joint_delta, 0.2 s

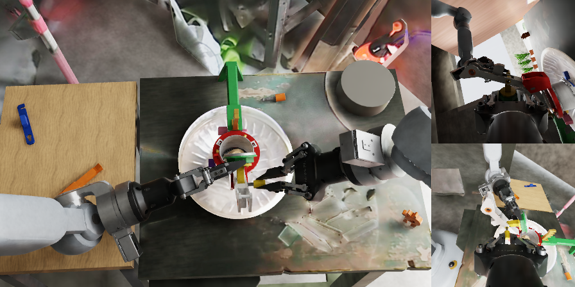R joints -17 45 -32 105 20 -27 -55, 419 11 140, 4 71 -70, 98 11 16, 12. L joints -4 -39 106 -89 37 17 -66, 447 49 149, 38 -91 16, 43 2 -90, 45. Camera 92 60 959, 43 4 -90, 8 -100 0

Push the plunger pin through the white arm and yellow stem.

R500507498501499495505488 L500500500500500500500455
